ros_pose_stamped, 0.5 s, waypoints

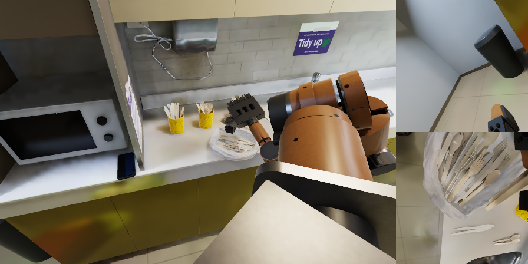R 510 -730 129, 19 -27 -94, -39 86 -33, 5, tips -96 -84 138, -85 -98 140, -50 -96 128, -37 -90 43, -19 -109 34. L 565 510 -243, 86 31 -41, 31 -95 -8, 151, tips -95 46 167, -183 208 116, -160 232 110, -37 90 43, -18 109 35. Base. Head -45 38. Camera 77 -41 686, 56 -55 -61, -71 -71 -1
right_pose: {position: {x: 0.5098, y: -0.7304, z: 0.1292}, orientation: {x: -0.212, y: 0.963, z: -0.155, w: 0.064}}
right_gripper: {position: 0.0047}
right_thumb: {thumb_x: -0.0962, thumb_y: -0.0840, thumb_z: 0.1380}
right_index: {index_x: -0.0853, index_y: -0.0984, index_z: 0.1399}
right_middle: {middle_x: -0.0500, middle_y: -0.0961, middle_z: 0.1281}
right_ring: {ring_x: -0.0370, ring_y: -0.0901, ring_z: 0.0431}
right_little: {little_x: -0.0190, little_y: -0.1088, little_z: 0.0342}
left_pose: {position: {x: 0.5647, y: 0.5101, z: -0.2431}, orientation: {x: -0.833, y: -0.110, z: -0.529, w: 0.118}}
left_gripper: {position: 0.1510}
left_thumb: {thumb_x: -0.0950, thumb_y: 0.0460, thumb_z: 0.1670}
left_index: {index_x: -0.1830, index_y: 0.2076, index_z: 0.1156}
left_middle: {middle_x: -0.1602, middle_y: 0.2322, middle_z: 0.1102}
left_ring: {ring_x: -0.0367, ring_y: 0.0905, ring_z: 0.0431}
left_little: {little_x: -0.0184, little_y: 0.1090, little_z: 0.0346}
base: {forward: 0.0000, left: 0.0000, turn_left: 0.000}
head: {pan: -0.787, tilt: 0.662}

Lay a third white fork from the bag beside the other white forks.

right_pose: {position: {x: 0.5348, y: -0.6818, z: 0.1250}, orientation: {x: -0.058, y: 0.988, z: -0.116, w: 0.080}}
right_gripper: {position: 0.0041}
right_thumb: {thumb_x: -0.0960, thumb_y: -0.0840, thumb_z: 0.1380}
right_index: {index_x: -0.0851, index_y: -0.0982, index_z: 0.1402}
right_middle: {middle_x: -0.0501, middle_y: -0.0962, middle_z: 0.1282}
right_ring: {ring_x: -0.0368, ring_y: -0.0902, ring_z: 0.0438}
right_little: {little_x: -0.0191, little_y: -0.1091, little_z: 0.0344}
left_thumb: {thumb_x: -0.0942, thumb_y: 0.0461, thumb_z: 0.1669}
left_index: {index_x: -0.1829, index_y: 0.2075, index_z: 0.1156}
left_middle: {middle_x: -0.1593, middle_y: 0.2315, middle_z: 0.1114}
left_ring: {ring_x: -0.0368, ring_y: 0.0905, ring_z: 0.0428}
left_little: {little_x: -0.0187, little_y: 0.1092, little_z: 0.0341}
base: {forward: 0.0000, left: 0.0000, turn_left: -0.001}
head: {pan: -0.782, tilt: 0.662}
